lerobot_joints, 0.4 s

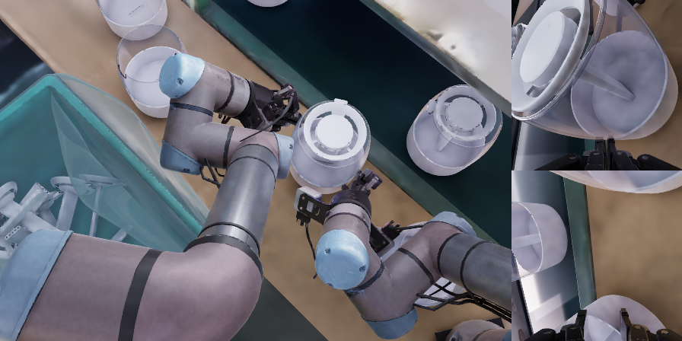R joints 117 -87 143 -170 -125 -13, 382 -98 111, 56 -37 -75, -35 71 -61, 37. L joints 66 -64 109 -149 -132 -46, 540 -19 116, -9 -69 -72, -34 70 -63, 6. Camera 148 156 1066, 30 -7 -95, -22 -98 0
{"right_j1.pos": 117.0, "right_j2.pos": -87.1, "right_j3.pos": 143.5, "right_j4.pos": -169.6, "right_j5.pos": -125.4, "right_j6.pos": -13.2, "right_grip.pos": 42, "left_j1.pos": 66.4, "left_j2.pos": -64.5, "left_j3.pos": 109.0, "left_j4.pos": -149.0, "left_j5.pos": -132.1, "left_j6.pos": -46.4, "left_grip.pos": 7}

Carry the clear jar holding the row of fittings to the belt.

{"right_j1.pos": 112.5, "right_j2.pos": -84.7, "right_j3.pos": 141.6, "right_j4.pos": -173.2, "right_j5.pos": -123.6, "right_j6.pos": -17.5, "right_grip.pos": 41, "left_j1.pos": 65.7, "left_j2.pos": -60.9, "left_j3.pos": 103.0, "left_j4.pos": -145.9, "left_j5.pos": -132.3, "left_j6.pos": -46.2, "left_grip.pos": 7}
